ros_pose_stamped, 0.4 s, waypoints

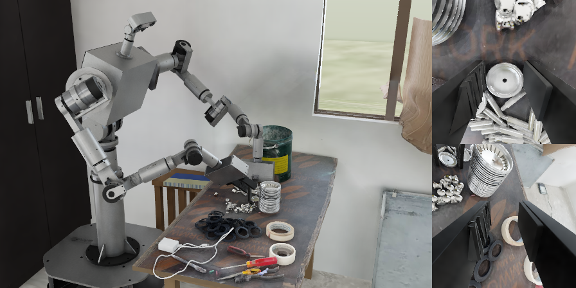R 519 -95 158, 57 50 -65, 81 -25 52, 30. L 496 100 15, 1 -11 -99, -100 -8 0, 40. Camera 959 -1682 928, -32 88 -34, 94 34 0
right_pose: {position: {x: 0.5191, y: -0.0948, z: 0.1583}, orientation: {x: 0.670, y: 0.613, z: 0.419, w: 0.007}}
right_gripper: {position: 0.0303}
left_pose: {position: {x: 0.4964, y: 0.1000, z: 0.0145}, orientation: {x: 0.734, y: -0.677, z: 0.041, w: 0.034}}
left_gripper: {position: 0.0404}

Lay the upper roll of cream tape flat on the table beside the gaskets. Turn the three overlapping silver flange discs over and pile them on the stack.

right_pose: {position: {x: 0.5077, y: -0.0904, z: 0.1586}, orientation: {x: 0.655, y: 0.628, z: 0.420, w: 0.011}}
right_gripper: {position: 0.0299}
left_pose: {position: {x: 0.4949, y: 0.1004, z: 0.0276}, orientation: {x: 0.735, y: -0.676, z: 0.042, w: 0.032}}
left_gripper: {position: 0.0304}
